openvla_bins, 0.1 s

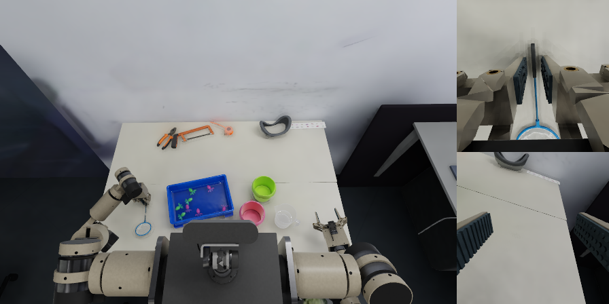R 433 265 1155, 0 -61 79, 95 -25 -19, 76. L -413 250 1288, 2 53 85, 100 -8 3, 15. Camera 1241, -2 -52 -85

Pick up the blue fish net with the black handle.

128 128 128 128 128 128 255 128 128 129 128 128 127 51
